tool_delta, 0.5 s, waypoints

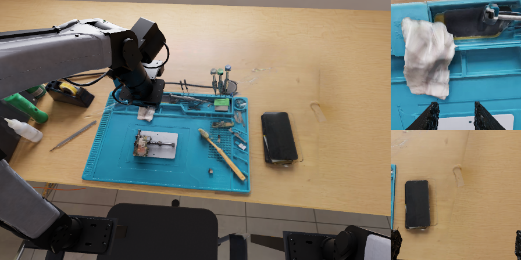R 361 248 214, 2 88 47, 100 2 -7, 94. L -140 489 321, 4 99 12, 98 -2 -17, 32. Camera 557, -3 90 44, 100 3 0

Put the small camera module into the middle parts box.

R500500500 L466596495499495500499
